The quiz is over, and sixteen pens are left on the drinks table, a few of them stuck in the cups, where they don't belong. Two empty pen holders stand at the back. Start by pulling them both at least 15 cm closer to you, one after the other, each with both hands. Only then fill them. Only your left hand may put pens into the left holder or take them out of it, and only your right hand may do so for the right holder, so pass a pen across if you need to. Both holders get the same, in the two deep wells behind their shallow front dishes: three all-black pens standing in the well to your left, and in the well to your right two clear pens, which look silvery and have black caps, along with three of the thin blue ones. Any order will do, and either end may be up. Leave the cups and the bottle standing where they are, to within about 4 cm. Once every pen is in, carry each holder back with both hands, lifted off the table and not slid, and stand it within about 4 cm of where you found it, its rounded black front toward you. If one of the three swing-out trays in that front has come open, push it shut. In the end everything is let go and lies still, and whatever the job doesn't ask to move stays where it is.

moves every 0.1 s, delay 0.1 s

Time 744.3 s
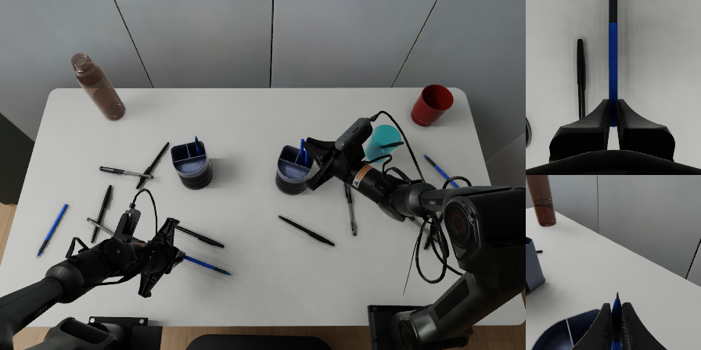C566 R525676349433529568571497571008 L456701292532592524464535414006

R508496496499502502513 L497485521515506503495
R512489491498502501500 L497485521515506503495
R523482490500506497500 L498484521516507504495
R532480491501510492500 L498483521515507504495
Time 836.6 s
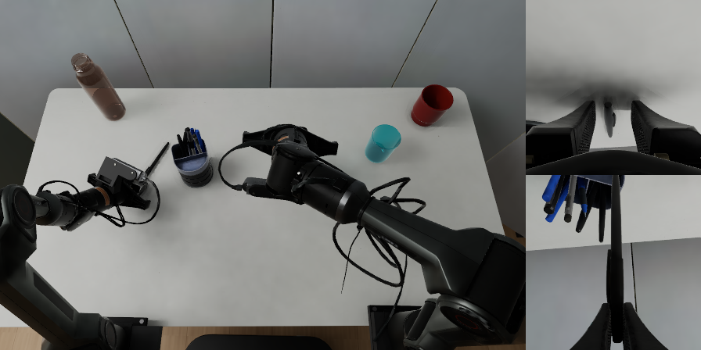C566 R514652341505573568400498509007 L423714339529576558410500544033

R500493503 L504502498
R499493503 L503502498
R499493503 L502502498
R499494502 L501502498
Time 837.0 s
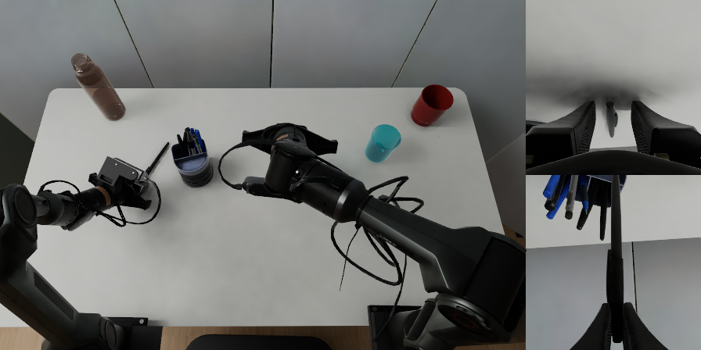C566 R514652341506572569400499509007 L423714339529576558411500545033

R499496502 L501501498
R500498501 L501501498
L501501498
L500501498
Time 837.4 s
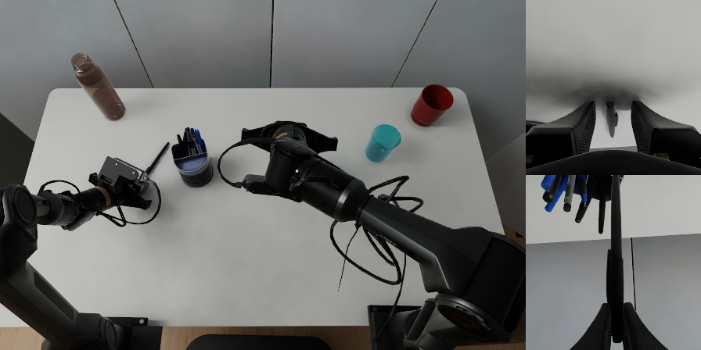C566 R514651342505572570400499509007 L423714339529576558411500545033

L500501498
hold
L500501498
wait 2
R502500504 L500501499500500500467
R503501508 L500501499500500500467
R505501515 L500501499500500500481
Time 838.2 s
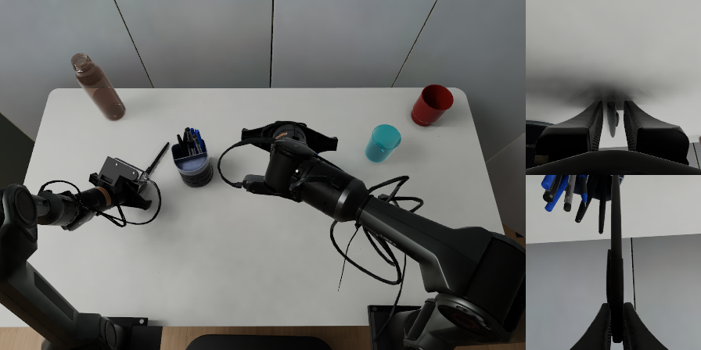C566 R514651342506572570400500509007 L424714339530576558411500545015

R508502521 L500501500500500500491
R507502522 L500501500499499500491
R505502521 L499500500499499500491
R502505515 L500493500
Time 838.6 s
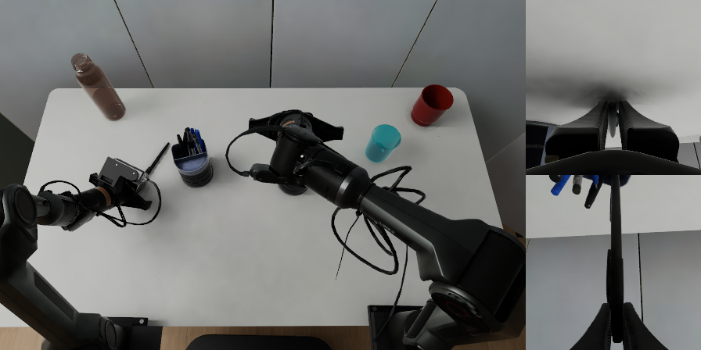C566 R518651348508571570400502510007 L424714339530576558411500545010

R500507510 L500486500
R498512505 L503476498500497500491
R497516503 L505467498501494500491
R497523501 L508464498501489499491
